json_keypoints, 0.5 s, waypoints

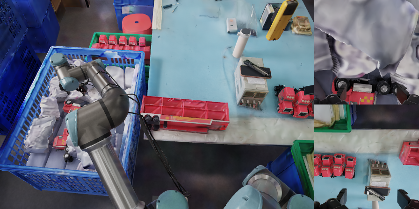R 372 -285 439, 49 0 -87, 0 100 0, 88. L 638 789 9, 6 -1 -100, -5 -100 0, 88. Camera -168 279 1123, 56 2 -83, 4 -100 0
{"right": {"points": [312.7, -285.1, 543.1, 372.2, -338.5, 438.7, 371.8, -231.0, 438.9]}, "left": {"points": [630.7, 790.1, 128.9, 635.1, 735.8, 9.2, 640.4, 843.2, 9.0]}}

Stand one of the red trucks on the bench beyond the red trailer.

{"left": {"points": [478.3, 809.6, 137.3, 515.3, 753.0, 24.5, 522.5, 860.3, 24.3]}}
